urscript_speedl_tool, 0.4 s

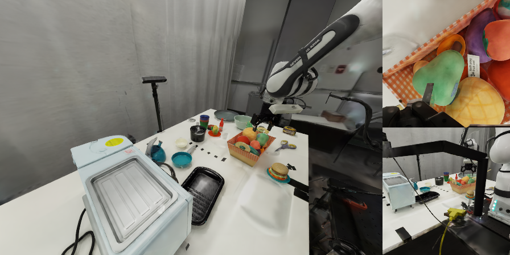R 403 337 608, -2 100 2, -99 -2 -15, 88. Camera 500, 1 47 88, 100 -2 0

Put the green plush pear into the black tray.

speedl(in_tool([-0.022, -0.039, 0.002, 0.00, 0.00, 0.00]), a=5)
rq_move(0)
